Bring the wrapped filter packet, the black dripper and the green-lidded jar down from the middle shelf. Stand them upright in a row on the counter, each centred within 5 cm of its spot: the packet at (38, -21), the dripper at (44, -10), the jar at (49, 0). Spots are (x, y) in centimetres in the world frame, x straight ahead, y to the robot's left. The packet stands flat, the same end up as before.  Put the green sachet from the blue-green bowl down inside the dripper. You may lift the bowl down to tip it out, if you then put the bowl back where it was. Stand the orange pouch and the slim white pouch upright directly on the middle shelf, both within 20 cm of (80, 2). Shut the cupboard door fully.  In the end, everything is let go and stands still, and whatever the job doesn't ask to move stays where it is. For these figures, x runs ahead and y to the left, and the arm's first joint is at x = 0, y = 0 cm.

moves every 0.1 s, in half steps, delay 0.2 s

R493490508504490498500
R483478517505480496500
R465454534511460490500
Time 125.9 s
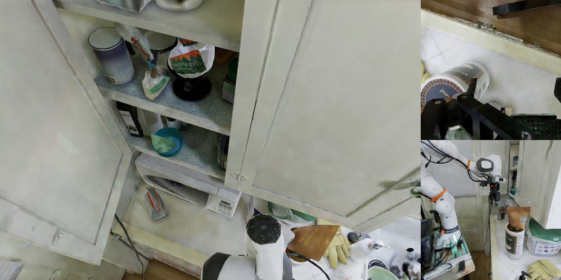C559 R541726273517598488401517501084e508637165

R452430549518442487500
R435398568526418481500
R424376579531402477500
R414364586534392473500
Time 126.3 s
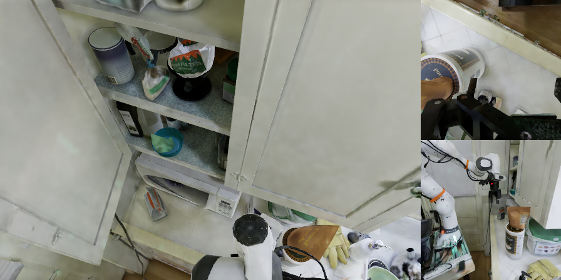C559 R537723277520598494403519488084e509638164

R411358588534386473500
R409358589533384471500
R410360590533384471500
R410360597529388462500
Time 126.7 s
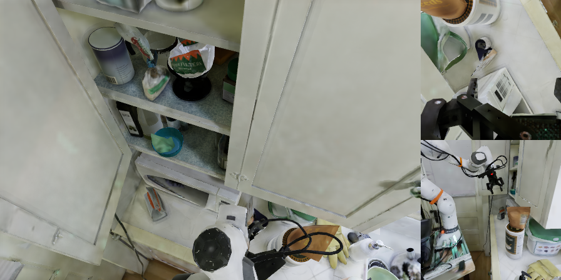C559 R522703292526593526428537441084e514642155

R414362604525392455500
R417364611521402437500
R418364622518410425500
R418366633517420413500
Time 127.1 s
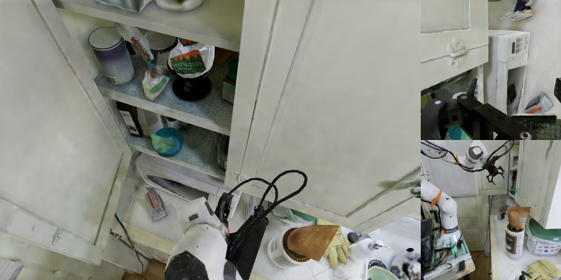C559 R508683305520582554478557421084e520643155

R415368639519424407500
R411366645519428403500
R411366645519430403500
R419370644518434406500
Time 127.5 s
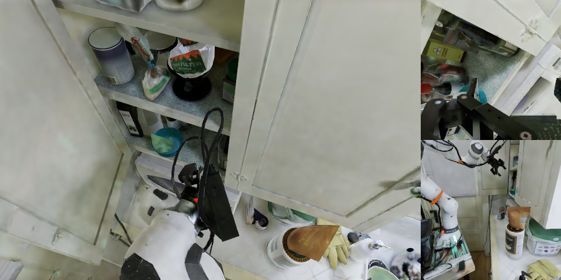C559 R496663321525565572537562431084e520639164

R424376641519436407500
R444394636515446414500
R460410633514454421500
R484434622509466434500
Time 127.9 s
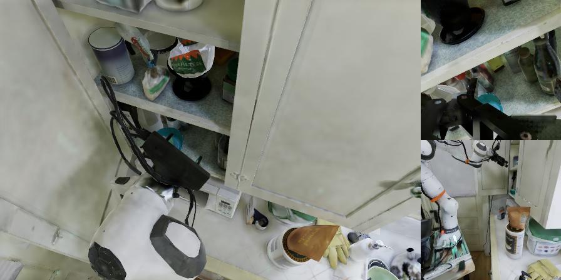C559 R484646340524545586582538457084e515635177

R499450613508474446500
R505462592507482459500
R505468573507488468500
R503474549506492480500
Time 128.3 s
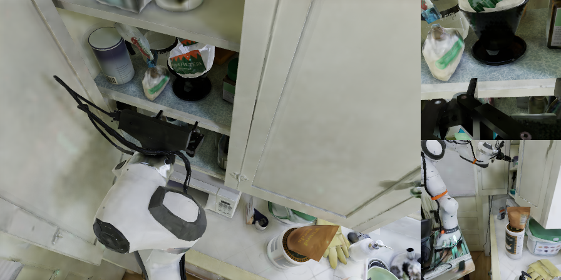C559 R481639355521534592596510474084e511634189

R501478530505494487500
R500478520505496491500
R500480515504498494500
R501482513
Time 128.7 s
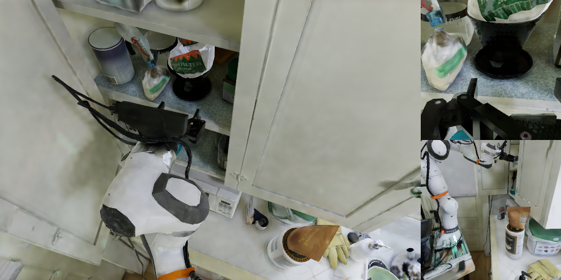C559 R482637361521531593597502477084e510633194

R501484513
R501488513
R500492509
R501496506
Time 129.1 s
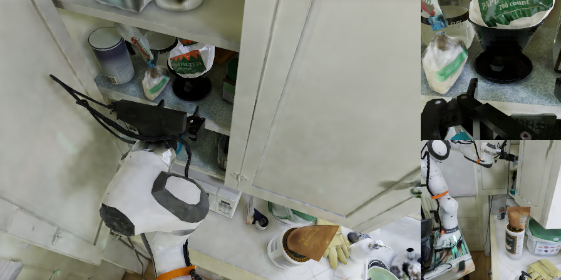C559 R482636361521530593597500478084e509634195

hold
hold
hold
hold
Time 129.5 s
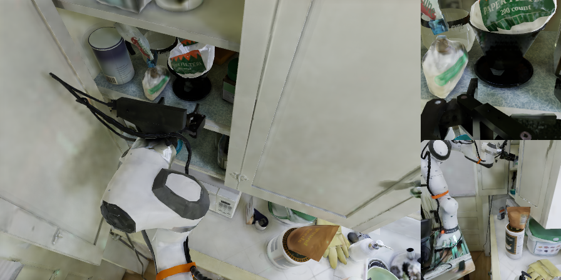C559 R482635363521529593598499478084e509634196

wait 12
R505510515501498502500
R509518533501496502500
R518532567500494500500
R521546596500492500500
R519544612500492500500
